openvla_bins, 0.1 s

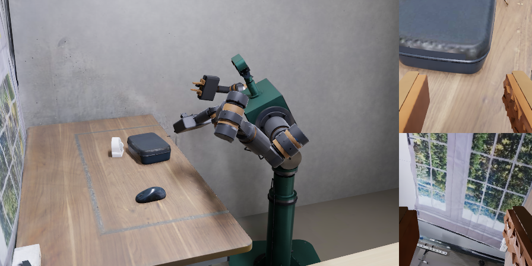R -31 -261 2345, -79 -2 -61, -28 90 34, 32. L -80 -15 1820, -51 26 82, 80 -21 56, 27. Base. Camera 807, 0 -94 -34

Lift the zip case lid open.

128 128 128 128 128 128 105 128 128 128 128 128 128 94 131 130 127
